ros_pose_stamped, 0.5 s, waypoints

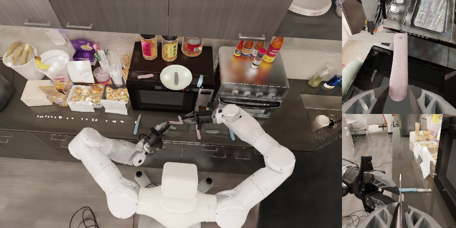R 449 -7 246, 1 94 -35, 100 -4 -7, 1. L 439 73 179, 75 -64 14, -7 -29 -96, 20. Camera -84 34 1216, 50 3 -87, 10 -100 2
right_pose: {position: {x: 0.4487, y: -0.0074, z: 0.2461}, orientation: {x: -0.605, y: -0.555, z: -0.391, w: 0.418}}
right_gripper: {position: 0.0011}
left_pose: {position: {x: 0.4387, y: 0.0726, z: 0.1794}, orientation: {x: -0.351, y: 0.554, z: -0.722, w: 0.221}}
left_gripper: {position: 0.0200}

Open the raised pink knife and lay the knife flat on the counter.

right_pose: {position: {x: 0.4467, y: -0.0190, z: 0.2418}, orientation: {x: -0.547, y: -0.498, z: -0.464, w: 0.487}}
right_gripper: {position: 0.0000}
left_pose: {position: {x: 0.4383, y: 0.0616, z: 0.1545}, orientation: {x: -0.396, y: 0.412, z: -0.804, w: 0.163}}
left_gripper: {position: 0.0000}
